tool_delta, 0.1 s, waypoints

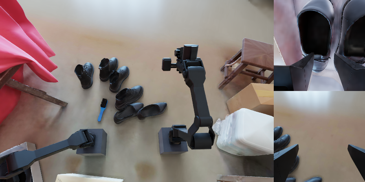R 222 647 514, -2 64 77, 100 0 2, 86. L -686 964 -55, 2 97 26, -88 14 -45, 34. Camera 1085, 1 89 46, 100 -1 0

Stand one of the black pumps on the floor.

R500500500500500500501 L455447468495501525552
